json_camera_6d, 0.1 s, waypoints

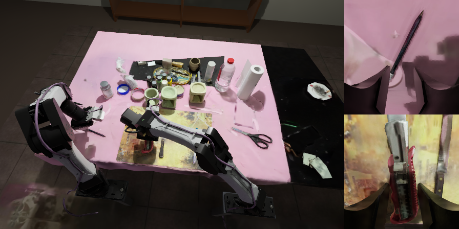R -109 104 867, 0 7 100, 99 14 -1, 45. L -410 56 873, 32 50 81, 3 84 -54, 38. Camera 845, 2 -52 -85
{"right": {"position": [-0.109, 0.104, 0.867], "rotation": [0.141, -0.988, 0.068, 0.990, 0.141, -0.010], "gripper": 0.045}, "left": {"position": [-0.410, 0.056, 0.873], "rotation": [0.948, -0.192, -0.254, 0.027, 0.844, -0.536], "gripper": 0.038}}

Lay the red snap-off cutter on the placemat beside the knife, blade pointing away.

{"right": {"position": [-0.105, 0.119, 0.885], "rotation": [0.112, -0.991, 0.066, 0.992, 0.108, -0.059], "gripper": 0.001}, "left": {"position": [-0.409, 0.056, 0.873], "rotation": [0.948, -0.193, -0.254, 0.030, 0.848, -0.530], "gripper": 0.038}}
